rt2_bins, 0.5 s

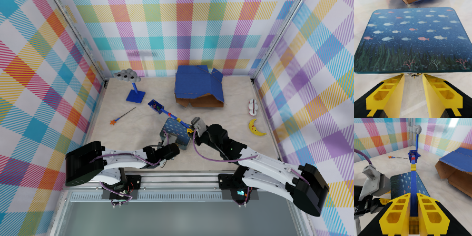R 226 -58 166, 62 68 -39, 74 -67 3, 11. L 189 44 44, 66 -28 -70, -40 -92 -1, 35. Camera -109 0 850, 51 1 -86, 0 -100 -2

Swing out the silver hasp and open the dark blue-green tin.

0 128 128 128 128 128 128 255 128 128 128 130 129 130 203
